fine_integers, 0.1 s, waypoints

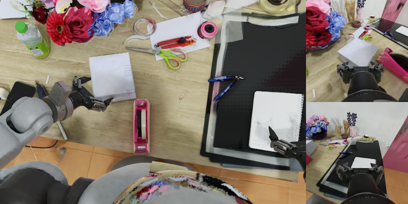R 289 -343 138, 77 21 -61, 26 -97 -1, 102. L 327 246 63, 57 -38 -73, -55 -84 0, 102. Camera 78 29 984, 24 4 -97, 17 -98 0
28872,-34345,13762,-26853,-3416,-13266,10180,32699,24592,6314,26214,-7810,10381,10180

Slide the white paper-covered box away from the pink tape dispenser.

28872,-34345,13762,-26853,-3417,-13266,10180,33069,23629,6406,26154,-7884,10391,10180
